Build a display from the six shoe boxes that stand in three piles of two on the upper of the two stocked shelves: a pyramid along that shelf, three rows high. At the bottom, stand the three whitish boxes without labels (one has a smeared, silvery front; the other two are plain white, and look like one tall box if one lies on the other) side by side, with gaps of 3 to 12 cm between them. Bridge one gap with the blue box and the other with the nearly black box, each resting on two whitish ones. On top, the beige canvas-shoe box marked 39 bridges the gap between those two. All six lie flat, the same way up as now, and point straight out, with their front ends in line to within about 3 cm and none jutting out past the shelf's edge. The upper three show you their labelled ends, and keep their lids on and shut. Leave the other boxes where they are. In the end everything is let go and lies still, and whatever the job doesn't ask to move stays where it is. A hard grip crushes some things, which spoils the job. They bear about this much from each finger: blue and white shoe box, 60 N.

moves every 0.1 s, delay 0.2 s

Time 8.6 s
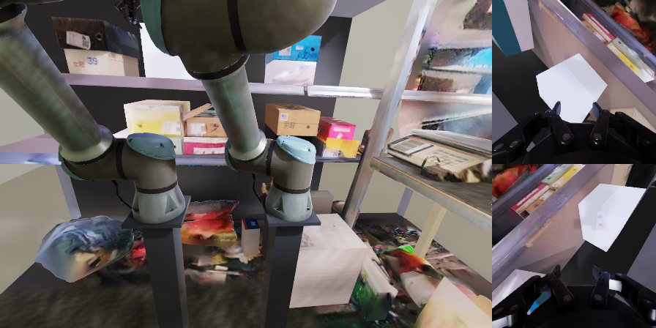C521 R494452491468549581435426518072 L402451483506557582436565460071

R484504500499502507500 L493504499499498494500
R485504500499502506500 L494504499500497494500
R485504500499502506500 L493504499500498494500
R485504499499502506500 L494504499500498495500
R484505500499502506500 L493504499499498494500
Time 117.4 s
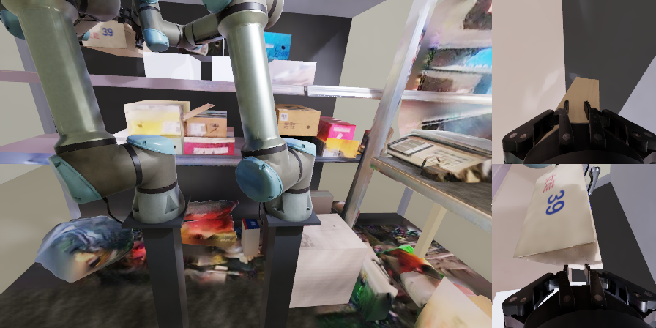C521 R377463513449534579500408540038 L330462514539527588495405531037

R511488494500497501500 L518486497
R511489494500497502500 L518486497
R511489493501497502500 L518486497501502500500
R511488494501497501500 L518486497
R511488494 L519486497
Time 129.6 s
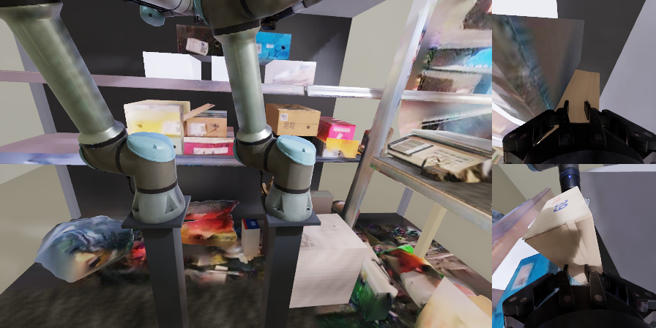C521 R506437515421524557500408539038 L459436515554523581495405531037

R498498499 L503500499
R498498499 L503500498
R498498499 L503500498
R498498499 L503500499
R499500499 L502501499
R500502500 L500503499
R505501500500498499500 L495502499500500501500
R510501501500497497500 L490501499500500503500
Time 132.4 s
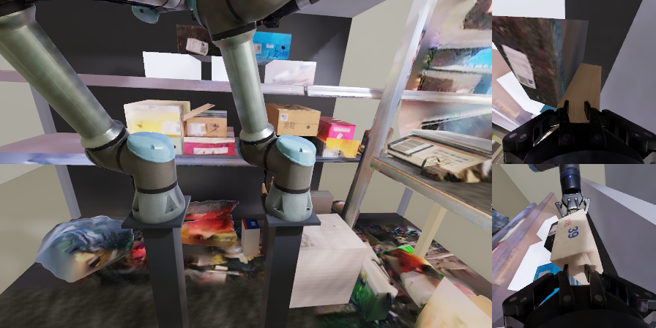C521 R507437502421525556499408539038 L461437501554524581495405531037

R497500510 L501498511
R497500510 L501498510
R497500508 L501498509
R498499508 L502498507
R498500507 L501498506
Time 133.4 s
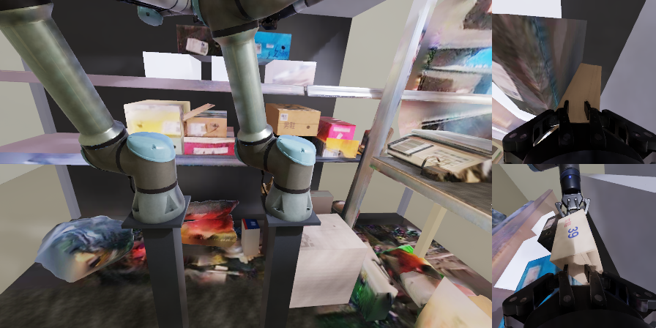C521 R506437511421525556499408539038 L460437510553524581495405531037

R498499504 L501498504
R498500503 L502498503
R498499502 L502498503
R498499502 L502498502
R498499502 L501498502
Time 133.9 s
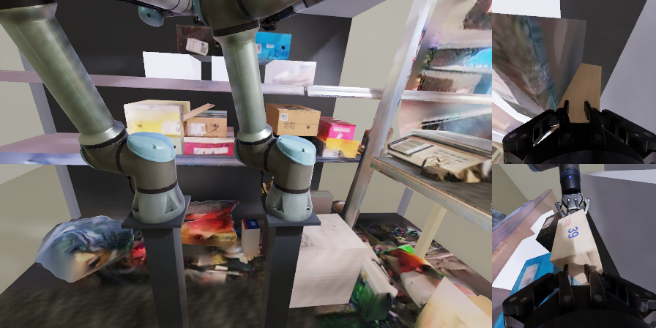C521 R506437513421525556499408539038 L460437512554524581495405531037

R498500502 L502498501
R498500502 L502498501
R498500502 L502498502
R498499502 L502498502
R498499502 L501498502
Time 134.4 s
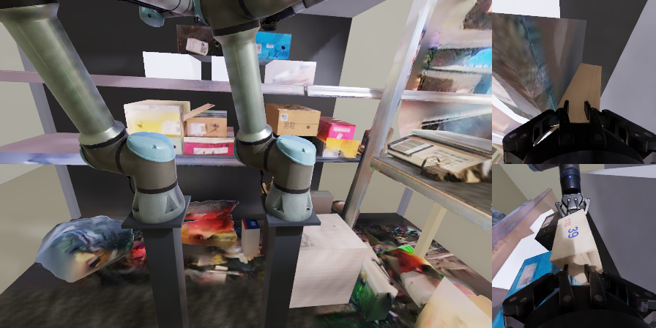C521 R506437514421525556499408539038 L460437513553524581495405531037

R498499502 L502498501
R498500502 L502498502
R498500502 L502498502
R498500501 L502498501
R498499500 L502498499
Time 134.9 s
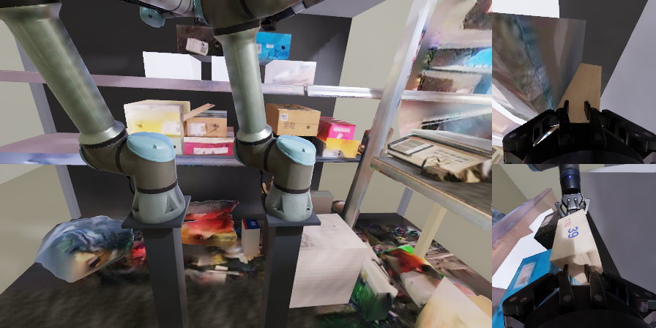C521 R506437515421525556499408539038 L460437514553524581495405531037

R498499499 L502498499
R498499499 L502498499
R498499499 L502498499
R498499499 L502497499
R498499499 L502498499
R498499499 L502498499
R498500499 L502498498
R498499499 L502498498
R498499499 L502498498
R498499499 L502498499
R498499499 L502498499
R499500499 L501499499
R500501499 L500499499
R505501500500499499500 L495499498500501501500
R510500501500498498500 L490499498500500503500
R509499496500498498500 L491498493
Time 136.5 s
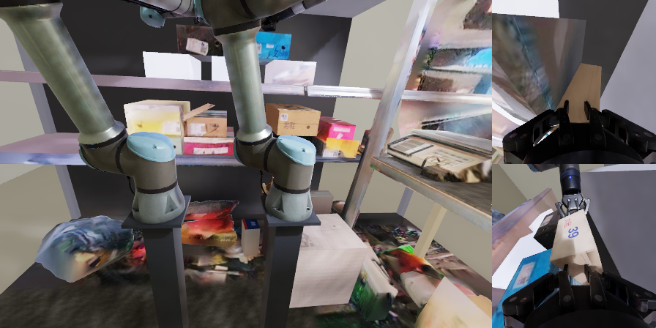C521 R506438515421525556499408539038 L459437515554524581495405531037

R505499490 L497498487
R501499485 L501497483
R501498484500500499500 L502499483500501499500
R501498484499499500500 L502499483
R501498484 L502499482
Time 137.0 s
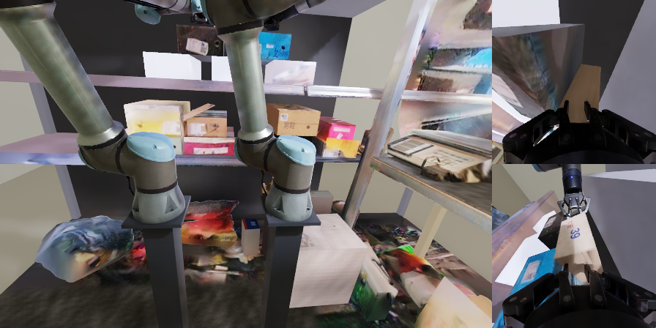C521 R509438512420526554497408540038 L457437511553525581498405531037

R502498485 L502499482
R502499485 L501499483
R501499485 L502499483500501500500
R500499484499500499500 L502499483
R501499484 L502499483499502499500
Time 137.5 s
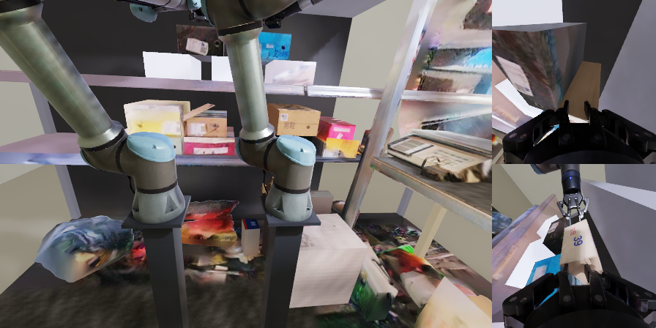C521 R509437505420526553497409541038 L458437503554525580497405531037

R501499484 L502500483
R501500485500499500500 L502499483
R500500485 L502499482500501500500
R501499484 L502499483
R501500485 L502500483500502499500
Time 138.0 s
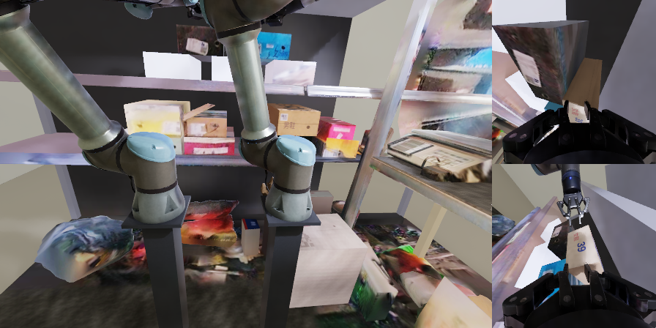C521 R510437498419527552497409542038 L459436496556525579497405532037

R500500485499500500528 L503500484500502499528
R499500486499500500528 L503500485500502499528
R499500487499500500527 L503499486500501499528
R498500488500500499514 L503500487500501499516
R498501489 L503500488
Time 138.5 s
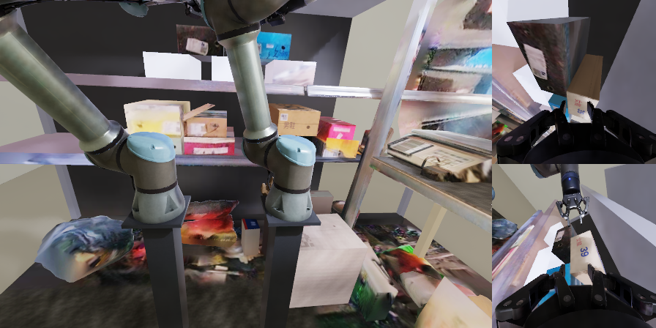C521 R510437492419528551497410544058 L460436489558525578498405533056

R498500490 L503500490
R499500491 L503500491500501500500
R499500493 L502500492
R499500493 L501500492500502499500
R499500494 L502500493
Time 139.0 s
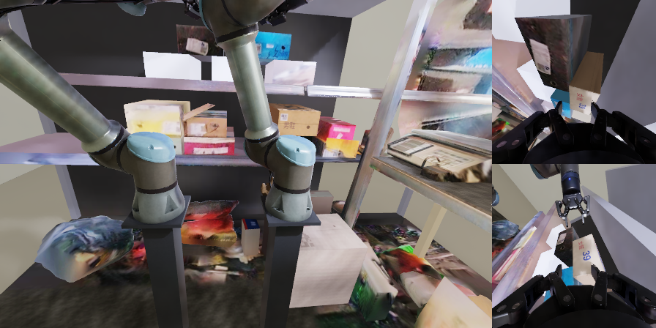C521 R509437488419528551496410544066 L461437484559525577497406533065

R499501494499500500500 L501500494
R499501495 L502499494
R499500495 L501499494
R499500497 L501499496
R499500497500500500522 L500500497500501500522
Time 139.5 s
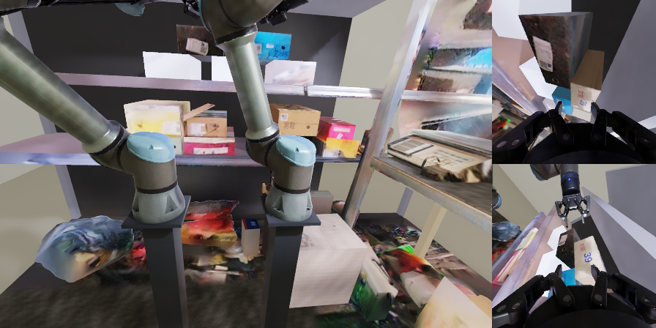C521 R509438485419529551496411545066 L462437481560525576497406533065

R499500497500500500522 L501500497500501500522
R499501496500500500521 L501500497500501500522
R499501497500500499508 L502500497500500499509
R499501497 L501500497
R499500497 L501500496
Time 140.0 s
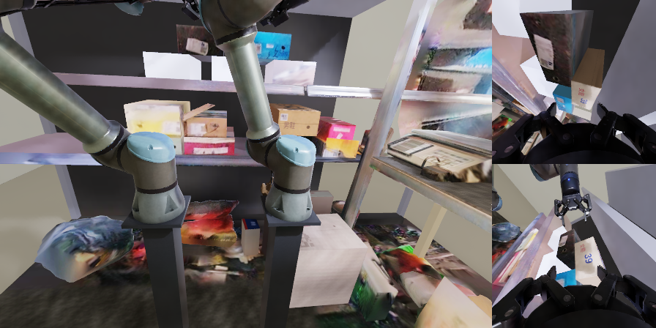C521 R509438484419529551497411545088 L462437480561525575498406533087

R499500497 L500499496
R499500497 L501500497
R499500497 L501500497
R499500497 L501500497500501500500
R499500497 L501500497
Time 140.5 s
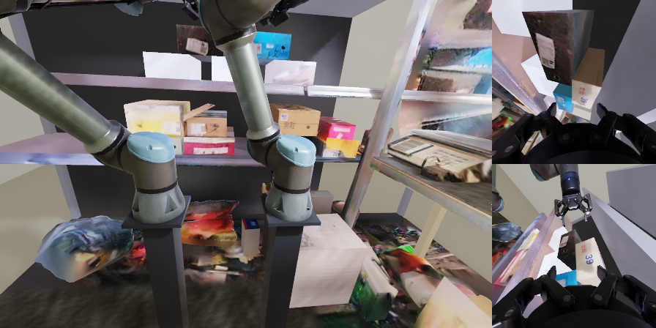C521 R509438483419529551496411545088 L463437479561524575497406533087

R499501497 L501499497
R499501497 L501499497
R499501498 L500499497
L500499498
hold
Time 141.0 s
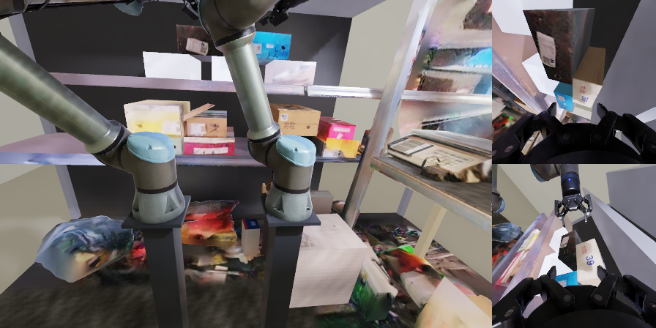C521 R508438481419529551496411545088 L463437478562525575498406533087

hold
hold
hold
hold
hold
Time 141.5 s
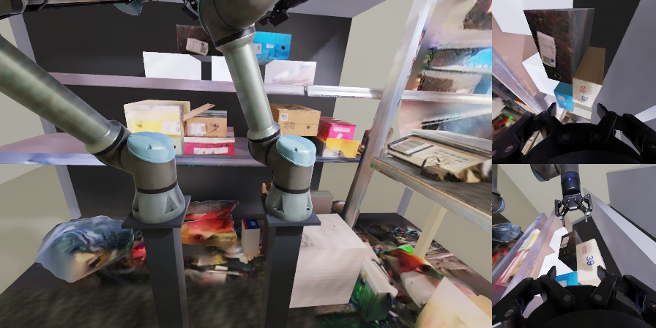C521 R508438481419529551496411545088 L463437478562524575497406533087

hold
hold
hold
hold
hold
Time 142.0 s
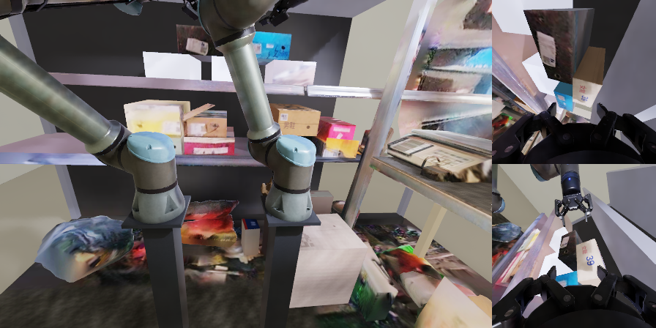C521 R508438481419529551496411545088 L463437478562524575497406533087

hold
hold
hold
hold
hold
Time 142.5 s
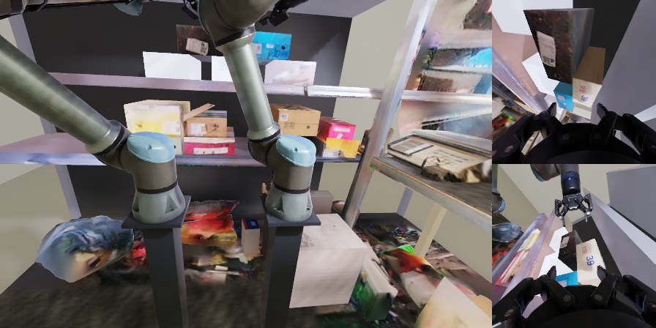C521 R508438481419529551496411545088 L463437478562524575497406533087

done
